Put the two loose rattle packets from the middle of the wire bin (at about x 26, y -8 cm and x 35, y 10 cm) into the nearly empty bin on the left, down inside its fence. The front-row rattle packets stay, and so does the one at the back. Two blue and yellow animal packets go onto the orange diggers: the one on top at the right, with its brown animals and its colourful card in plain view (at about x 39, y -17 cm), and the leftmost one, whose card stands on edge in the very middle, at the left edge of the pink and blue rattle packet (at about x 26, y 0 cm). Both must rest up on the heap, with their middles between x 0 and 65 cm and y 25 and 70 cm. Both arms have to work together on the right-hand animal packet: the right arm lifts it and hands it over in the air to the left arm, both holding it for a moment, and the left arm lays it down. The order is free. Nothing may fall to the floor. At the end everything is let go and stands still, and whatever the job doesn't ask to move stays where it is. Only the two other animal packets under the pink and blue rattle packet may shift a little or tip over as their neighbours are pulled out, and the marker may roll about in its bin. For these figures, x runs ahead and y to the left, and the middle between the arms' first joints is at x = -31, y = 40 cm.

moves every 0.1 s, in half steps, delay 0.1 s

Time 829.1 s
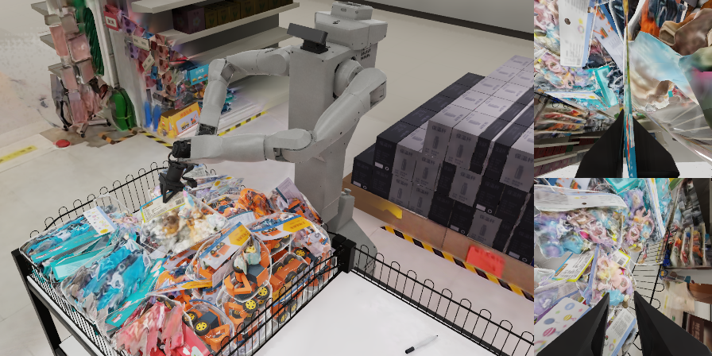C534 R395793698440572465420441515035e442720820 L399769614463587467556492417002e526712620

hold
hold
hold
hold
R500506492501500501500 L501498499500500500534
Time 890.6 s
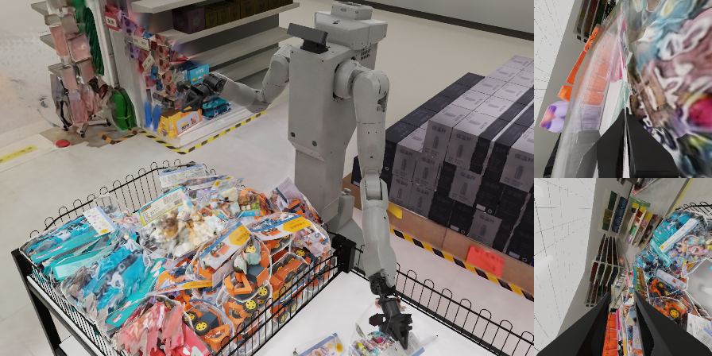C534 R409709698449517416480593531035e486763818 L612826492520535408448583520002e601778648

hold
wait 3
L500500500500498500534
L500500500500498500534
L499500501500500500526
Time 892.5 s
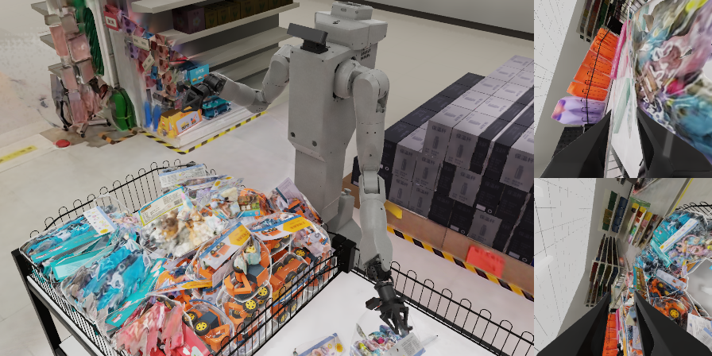C534 R409709698449517416480593531035e486763818 L610817506522534408448584519034e603783663

L481430517
L479424513e520504517
L484426515e523502514
L482430513
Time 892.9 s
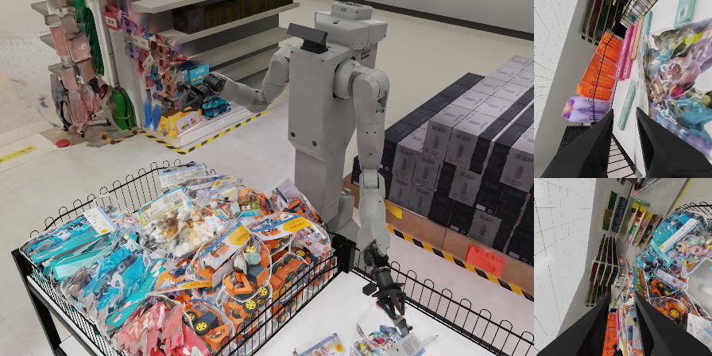C534 R409709698449517416480593531035e486763818 L604802508521533408448583519034e604784667

L494442514
L497446508
L496470504
L496490501
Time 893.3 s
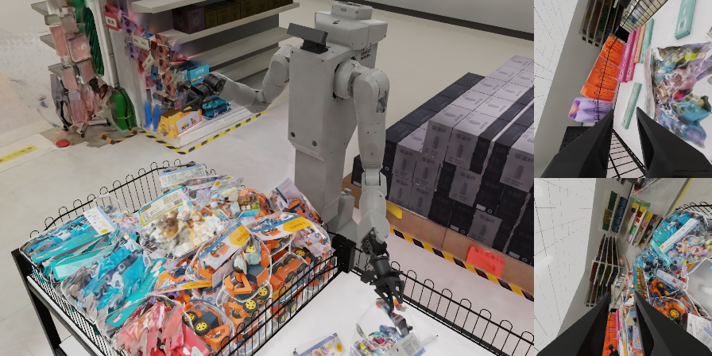C534 R409709698449517416480593531035e486763818 L604792510521533408448583518034e606784668

hold
L499504501
hold
hold
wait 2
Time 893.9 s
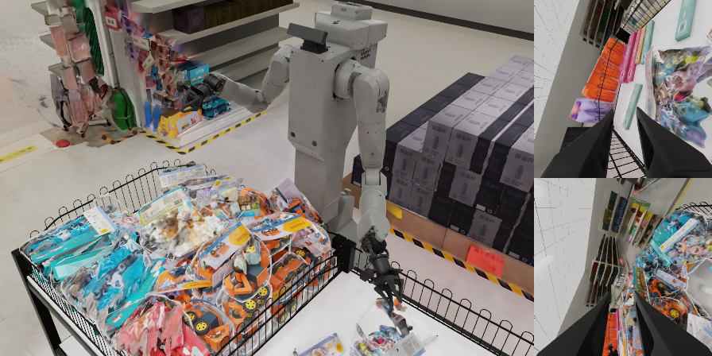C534 R409709698449517416480593531035e486763818 L603792510521533408448583518034e606784668

hold
hold
hold
hold
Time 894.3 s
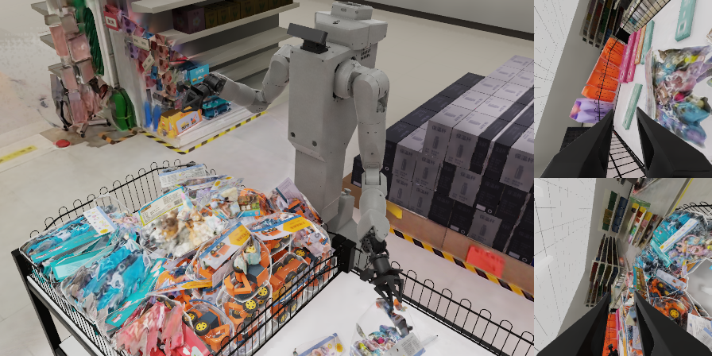C534 R409709698449517416480593531035e486763818 L603792510521533408448583518034e606784668

hold
hold
hold
hold
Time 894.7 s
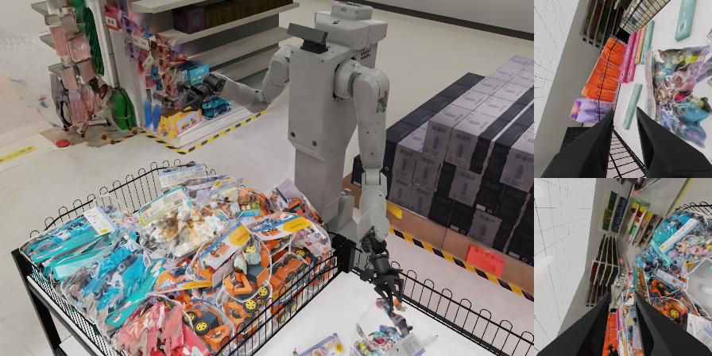C534 R409709698449517416480593531035e486763818 L603792510521533408448583518034e606784668

hold
hold
hold
hold
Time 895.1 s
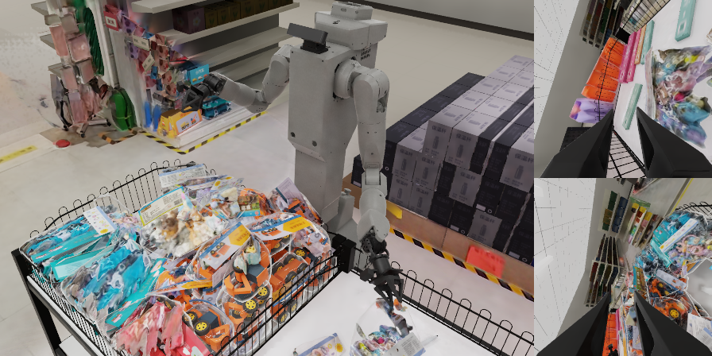C534 R409709698449517416480593531035e486763818 L603792510521533408448583518034e606784668

done
